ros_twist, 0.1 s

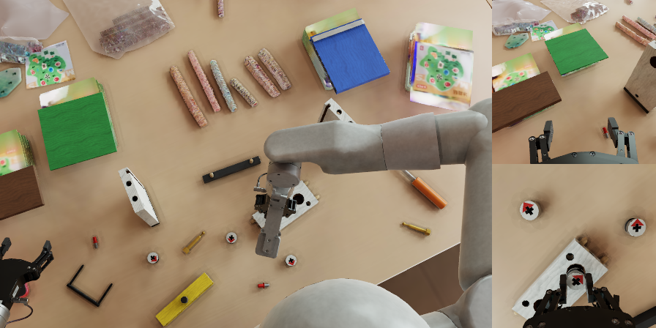R 301 -58 53, -18 10 -98, 47 88 0, 24. L 366 425 200, 77 -32 -56, -39 -92 -1, 71. Camera 130 64 1126, 27 -9 -96, -32 -95 0

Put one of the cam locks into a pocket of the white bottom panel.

right_twist: {linear: {x: 0.014, y: -0.001, z: -0.009}, angular: {x: 0.00, y: 0.00, z: 0.00}}
right_gripper: {position: 0.000}
left_twist: {linear: {x: 0.000, y: 0.000, z: 0.000}, angular: {x: 0.00, y: 0.00, z: 0.00}}
left_gripper: {position: 0.071}
